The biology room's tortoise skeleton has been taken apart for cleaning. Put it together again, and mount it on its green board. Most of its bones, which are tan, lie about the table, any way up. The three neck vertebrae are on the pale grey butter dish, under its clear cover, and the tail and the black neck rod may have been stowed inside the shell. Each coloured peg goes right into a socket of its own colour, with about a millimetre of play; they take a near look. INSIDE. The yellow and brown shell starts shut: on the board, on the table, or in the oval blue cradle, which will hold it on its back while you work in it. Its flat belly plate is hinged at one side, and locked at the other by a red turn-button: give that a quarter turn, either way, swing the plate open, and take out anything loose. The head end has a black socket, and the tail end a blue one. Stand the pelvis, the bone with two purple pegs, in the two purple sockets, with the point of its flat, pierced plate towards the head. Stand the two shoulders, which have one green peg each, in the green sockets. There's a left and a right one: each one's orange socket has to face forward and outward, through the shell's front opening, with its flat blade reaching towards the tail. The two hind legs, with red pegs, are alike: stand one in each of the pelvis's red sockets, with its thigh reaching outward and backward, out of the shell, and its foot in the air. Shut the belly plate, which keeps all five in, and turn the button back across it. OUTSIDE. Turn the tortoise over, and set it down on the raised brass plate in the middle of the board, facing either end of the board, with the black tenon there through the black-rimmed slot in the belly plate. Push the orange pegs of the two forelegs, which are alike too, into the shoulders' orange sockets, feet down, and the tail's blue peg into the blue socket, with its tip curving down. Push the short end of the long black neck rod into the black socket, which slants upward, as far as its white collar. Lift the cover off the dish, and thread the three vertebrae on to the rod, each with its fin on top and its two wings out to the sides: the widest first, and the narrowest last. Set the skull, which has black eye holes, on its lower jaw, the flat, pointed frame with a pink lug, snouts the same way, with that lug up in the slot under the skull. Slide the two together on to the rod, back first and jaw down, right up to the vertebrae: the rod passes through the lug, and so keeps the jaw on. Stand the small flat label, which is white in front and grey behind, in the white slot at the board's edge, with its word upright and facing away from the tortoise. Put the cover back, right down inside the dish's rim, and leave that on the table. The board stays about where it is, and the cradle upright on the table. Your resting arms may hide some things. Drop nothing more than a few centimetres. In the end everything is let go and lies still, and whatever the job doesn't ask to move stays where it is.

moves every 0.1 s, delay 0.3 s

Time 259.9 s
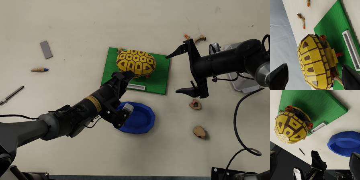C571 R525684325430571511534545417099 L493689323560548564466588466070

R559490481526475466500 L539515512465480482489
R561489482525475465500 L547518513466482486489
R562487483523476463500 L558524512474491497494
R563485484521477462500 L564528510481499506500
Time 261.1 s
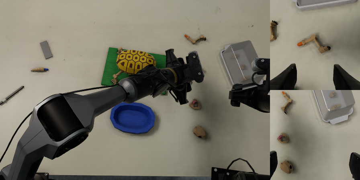C571 R573672305499593537600504491099 L539700331552576538531525408049

R501497508503498499500 L505507498492491498500
R500497508503498499500 L503505499496496499500
R500497507503499499500 L501503500
R500498505 L501503500
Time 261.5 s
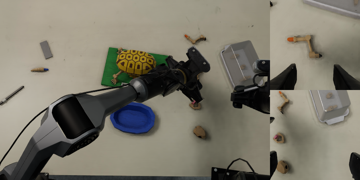C571 R574672305501593538600502493099 L543703330549580534556501417049

R500499503 L501503500
L501503500
L501502500
hold
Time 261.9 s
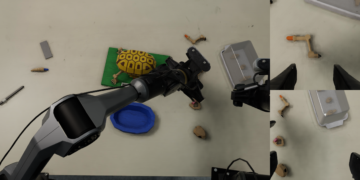C571 R575671306502591540600501493099 L544704330549580534557500418049

hold
hold
hold
L503507503
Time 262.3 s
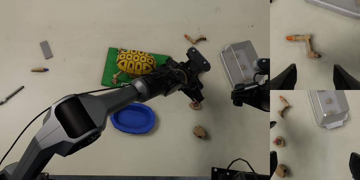C571 R575671306502591541600501493099 L544704330548581534558500418049

L507513506
L511521509
L513526511500499501500
L512524510
L510520509
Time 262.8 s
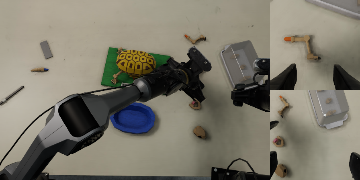C571 R575671306502591541600501494099 L545707330548581534558499418049

L505511506
L503504503
L500500502
L500498502
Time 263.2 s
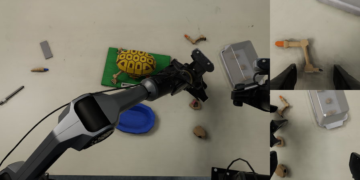C571 R575671306502591541600501494099 L549714333548581533558499419049

L500499501501500500467
L500498501501500500467
L500499501501500500481
L500499501501500500493
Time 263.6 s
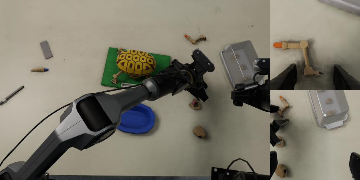C571 R575671306502591541600501494099 L550716333548581533558499419042

L500499500500500500493
L500499500500500500493
hold
hold
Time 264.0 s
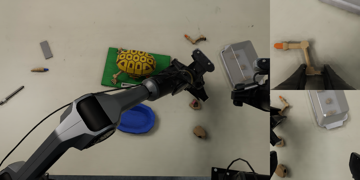C571 R575671306502591541600501494099 L549716334547581534558500419024

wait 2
L500492500
L500484500
L500479499
L500474500
L501479501
L501487501
L501493500
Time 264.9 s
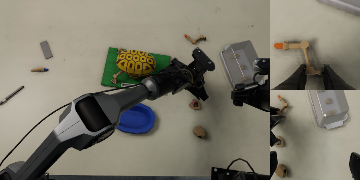C571 R575671306502591541600501494099 L549713333546582533558500419024

L500495500
L500495500
L500495500
L500496500
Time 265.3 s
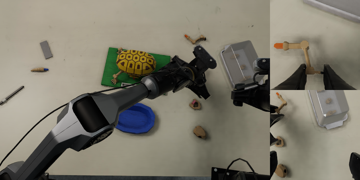C571 R575671306502591541600501494099 L549710334547582534559500419024

L500497500
hold
hold
hold
hold
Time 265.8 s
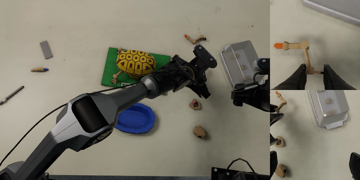C571 R575671306502591541600501494099 L549709334547581534559500419024

L496496505502500500490
L493491511505500500490
L482479524511500499490
L473468537516499498490
L465456547521500497490
L460448551524500496490
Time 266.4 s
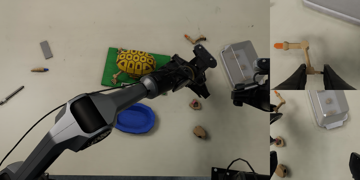C571 R575671306502591541600501494099 L548707334547581535558502418023

L456444544523501494490
L455442536522501492490
R493499502499498502489 L452441527518500489490
R486498503499495505489 L450441520516498486490
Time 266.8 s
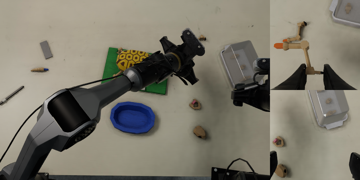C571 R575671306502591541600501494099 L539696345548573549557516420023

R467495506499489511494 L448441512514497484490
R450494508498484516500 L446442507513497482490
R433488508498479521489 L446444497516501485490
R425483508499477523489 L446446488519505489490
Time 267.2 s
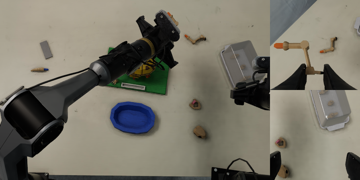C571 R573670308499591541600503497089 L521675355555554564561527425023

R422479505500476525474 L450454470522512495490
R422474502501475525479 L455461457524516500490
R423469499502475526490 L464475442523521505490
R424465496502476526500 L471486433519523506490
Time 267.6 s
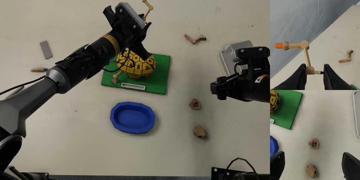C571 R556668311475589537597521515079 L505659355560537571565529430023

R427460494503477526490 L478499427514524506490
R429457492504477527490 L482509425510523506490
R435455490505478527483 L487515431506521506490
R439454488505480526487 L490517438504518505490
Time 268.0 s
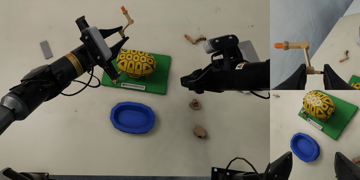C571 R528657312440575527578547542056 L489648335574520564547552428023

R446468491504485520493 L494514455501513503490
R451482493503489515500 L496511469500509502490
R463496497501494509500 L498506484498505500490
R473502501501498505500 L499504493498503499490
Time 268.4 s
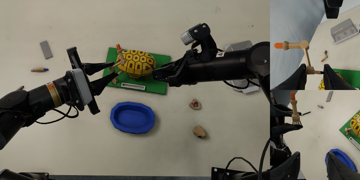C571 R507644311417554515552562559037 L484651314585521548526561426023

R485500502 L500502497498501498490
R493498501 L500502499498500498490
R497496500 L500502500
R498496500
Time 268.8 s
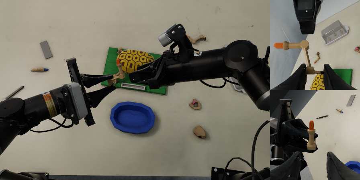C571 R495644309412547508541566563037 L484653308588522543521563425023

R499496500
R499496500 L500501500498500499504
R499497499 L500501501499500500490
R499498499 L500502501499500500493
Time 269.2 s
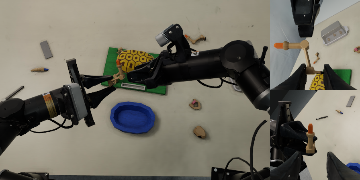C571 R495644310412547509541566563037 L484653308588522542521562424023

L500502501499500500493
L500502500499500500493
hold
hold
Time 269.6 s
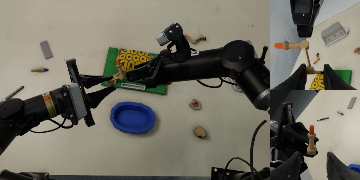C571 R494643310411546509540566563037 L483653308588521542521562424023

hold
R495502500
R489503500
R483506501499500501500
R480509503
R480510504
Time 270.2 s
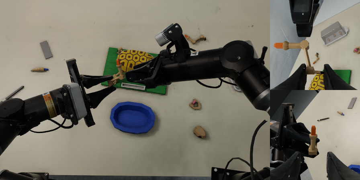C571 R493643310411546509540566564037 L483653308588522542521561424023

R482509504
R489506503
R494502503
R498501502
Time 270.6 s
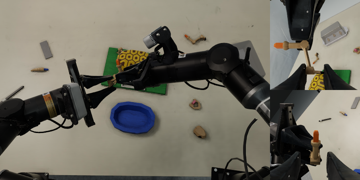C571 R487646310411545508540567563037 L483653308588522542521561424023

R499500502
R499501501500501500470
R499501501500500500470
R499501501500500500484
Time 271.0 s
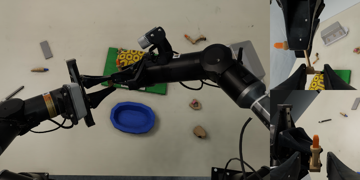C571 R485647310411545509540567563037 L483653308588522542521561424023

R500500500500500500495
R500500500500500500495
R500500500500500500495
hold
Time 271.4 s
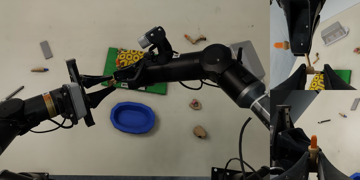C571 R485647311411545509540567563013 L483653308588522542522561424023

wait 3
L500500501500500500514
L500500501500500500510
L500500500500500500505
hold
hold
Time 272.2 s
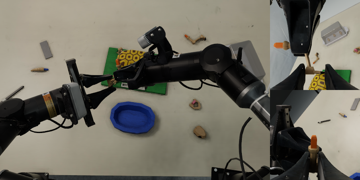C571 R485647311411545509540566563012 L483653308588522542522561424027

hold
L495498498
L490497496
L481495490
L474492483
L477492482
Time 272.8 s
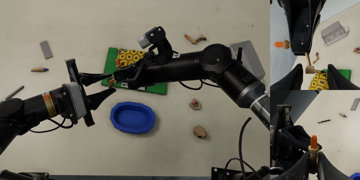C571 R485647311411545509540566563012 L483653308588522542522561424033

L484494484
L493497489
L497498493
L500499495
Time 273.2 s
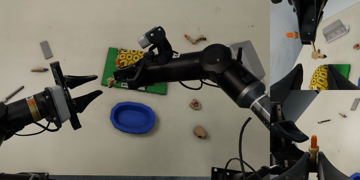C571 R485647311411545509540566563012 L475651305587522544523560424033

L500499496
L501499496
L501499496
L500499497
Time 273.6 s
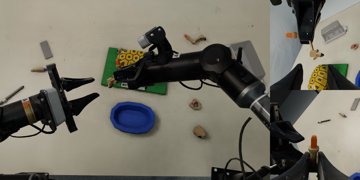C571 R485647311411545509540566563012 L473651304588522543522560423033

L500499498
hold
hold
hold
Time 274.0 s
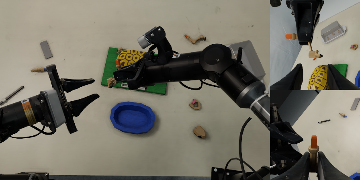C571 R485647311411545509540566563012 L474651303588521542522561424033

hold
R500503503504498497490 L497497507501496500500
R500506507508495495490 L494495513502493499500
R501515516517488488490 L483488531503483497500
R503524523524482482490 L473481548505474496500
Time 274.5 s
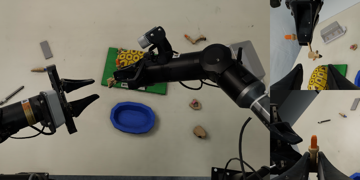C571 R485647311411545509540566563012 L474651303588521542522561424033

R509532530529477476490 L459476560505465495500
R515537535530475474490 L448474565505460495500
R521539539530474472490 L437477561502457494500
R525541541529473471490 L429481555499456493500
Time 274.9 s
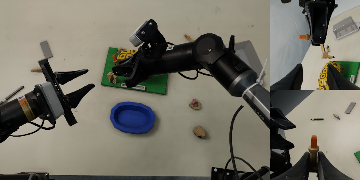C571 R485651316416554507538549579012 L469648311581518556536561429033

R531541545527473470490 L423490545493455491500
R536541547526473469490 L419497536489455490500
R542541550524473467490 L418513521482456495500
R546541551522473466490 L419525508477458500500
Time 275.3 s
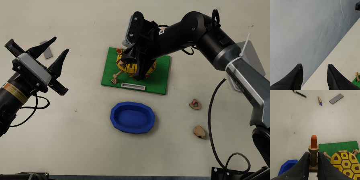C571 R490663330433574506520510597012 L450642330549513586567558454033

R549546547517474466490 L426530495476461502500
R537533530510483477490 L448523489480474502500
R537536527507484478490 L453526481478476500500
R536546520504484479490 L467532471473478491500
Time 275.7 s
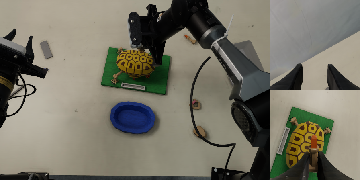C571 R501676346458590511488482598012 L425647336505530595586547481033

R539559518503482477490 L474540461468475482500
R536561510500484479490 L496543452465479476500
R531556505499487483490 L513542447465483473500
R518538499499491489490 L527533450468490474500
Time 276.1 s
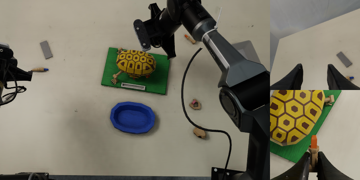C571 R512689354478597512464480591012 L411657330480554582591541495033

R507523495499494493490 L533524455473495476500
R503511496500497496490 L529513468481499482500
R503505497500498497490 L523506478487501487500
R503504498 L513500489493501493500
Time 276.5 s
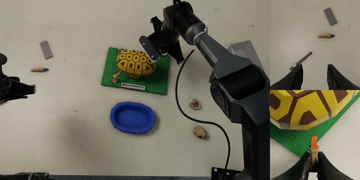C571 R519705356492599509449488585013 L414669314486584553599514504033

R504504498 L507498495497501497500
R504503498 L503497498
R505503498 L502497499
R504503498 L501498499
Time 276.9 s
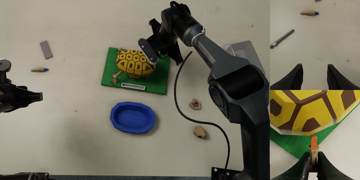C571 R519706355492599509447489584013 L420672307498591541600500505033

R502502499 L501498499
L501498499
L501498500
hold
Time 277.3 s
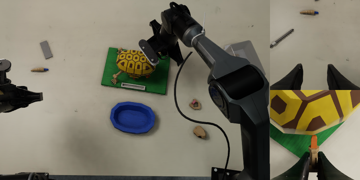C571 R520707355494599508447490584013 L420672307498592540600500505033

hold
hold
hold
R498501497
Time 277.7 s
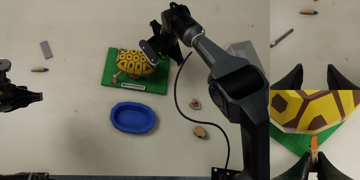C571 R520707355494599508447490584013 L421671307499592540600500504033

R496501495
R497500495
R497498497
R498497499
R498497498
R497497498
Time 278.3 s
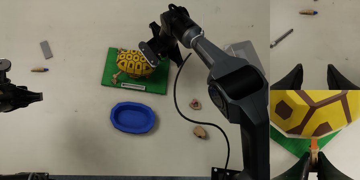C571 R519708354495600508446490584013 L421671307499592540600500504033

R496497497
R496497497
R496497498
R495498498
R494498497
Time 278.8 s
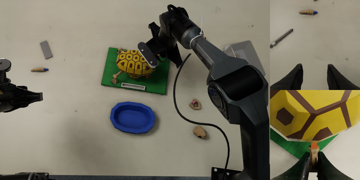C571 R519708353495600508446490584013 L421671307499592540600500504033

R493498496499501501490
R492498495499501502490
R493498495497500504490
R492499496496500506490
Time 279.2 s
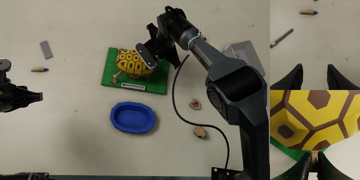C571 R517708352495600508446490584013 L421671307499592540600500504033

R494499496497500506490
R496499498498500504490
R497500498
R498500498
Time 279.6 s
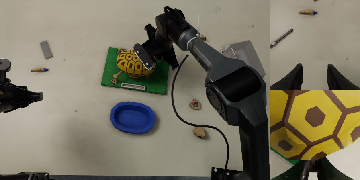C571 R515708351492599507447490584013 L421671307499592540600500504033

R498499498
R498500498
R498500498
R498500499
hold
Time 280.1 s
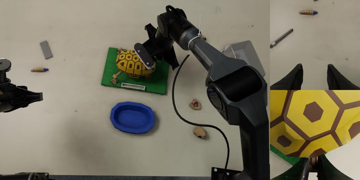C571 R515708351490599506447490584013 L421671307499592540600500504033

hold
hold
R499500499499500500514
R499500499499499500512
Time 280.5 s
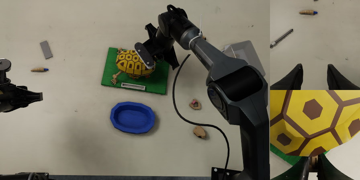C571 R515708351489599506447489584013 L421671307499592540600500504033

R499500499500499500509
R502500502
R503500503
R503500503
R504490502
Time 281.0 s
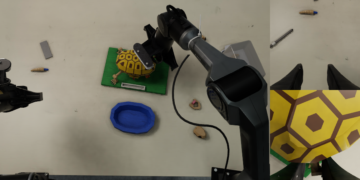C571 R514708350488599504447490584024 L421671307499592540600500504033

R505481501
R506474501
R506470501501501500500
R506477502
R505485502
R505492502
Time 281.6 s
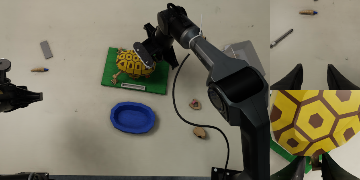C571 R514704350488599504446491584024 L421671307499592540600500504033

R504494502
R504494502
R504493502
R503494502
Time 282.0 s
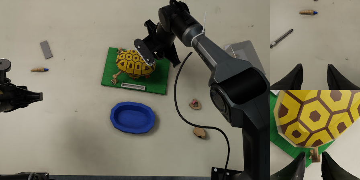C571 R514701350488599504446490584024 L421671307499592540600500504033

R502497501
hold
hold
hold
R503500502500507499500
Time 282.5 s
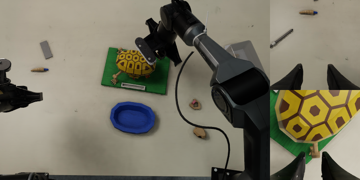C571 R515699350488599505447490584024 L421671307499592540600500504033

R506500504500513499500
R512499508500526499512
R517499512499537499512
R521499514500545499507
R522499515500548499500
R523501515501549500500
